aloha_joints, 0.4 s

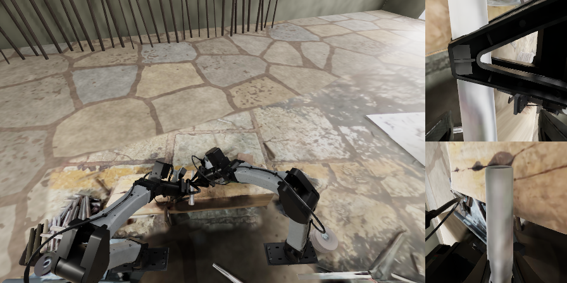R joints 45 109 76 -15 -35 60, 277 102 268, -1 79 -62, -2 -62 -79, 17. L joints -19 74 41 -26 48 -36, 223 98 272, 7 -81 -58, 0 -58 82, 65. Camera -102 43 1002, 65 -4 -76, -4 -100 2
[-0.339, 1.298, 0.716, -0.454, 0.839, -0.625, 0.66, 0.786, 1.906, 1.323, -0.257, -0.602, 1.041, 0.17]

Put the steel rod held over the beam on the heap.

[-0.339, 1.295, 0.705, -0.435, 0.811, -0.647, 0.67, 0.784, 1.894, 1.331, -0.253, -0.605, 1.041, 0.00]
